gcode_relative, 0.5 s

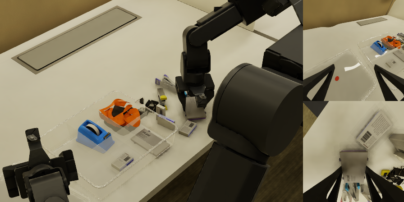R 394 -138 18, -2 0 -100, 63 77 -2, 55. L 422 380 147, 80 -37 -47, -42 -91 0, 99. Camera -284 756 949, 53 -56 -63, -73 -69 -1

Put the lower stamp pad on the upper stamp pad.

T1 G91 G1 X-0.9 Y25.2 Z76.1 A0.0 B-0.4 C4.5 S42.7
